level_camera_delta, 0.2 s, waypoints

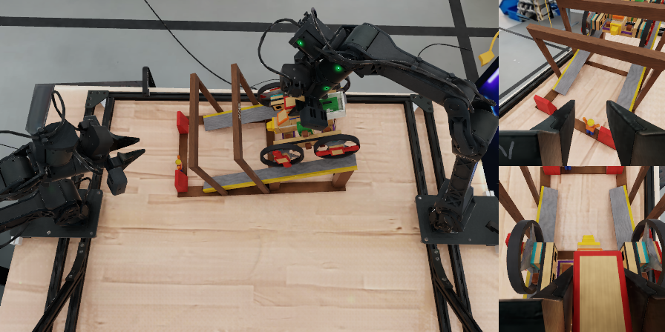R 102 794 489, -45 89 -1, -3 0 100, 31. L -248 824 402, 78 42 46, 50 0 -86, 27. Camera 1029, 1 92 40, 100 -1 0

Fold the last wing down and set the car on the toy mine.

R504510499500500500481 L500500500500500500501
